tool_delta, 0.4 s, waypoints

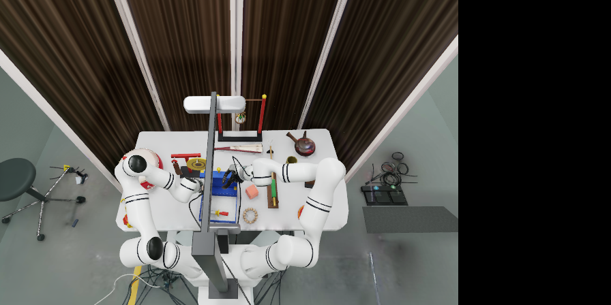R -42 1014 468, -78 52 -35, -2 54 84, 36, tips -10 94 119, -27 124 146, -23 74 84, -38 78 71, -54 82 61. L -110 1160 471, 43 79 -44, -2 50 86, 29, tips -6 93 116, 11 118 148, 15 79 82, 32 81 74, 49 84 68. Camera 1309, -2 85 53, 100 2 0

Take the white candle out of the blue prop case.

R500500500500500500506i500500500 L532536592489504504508t500500500i500500500
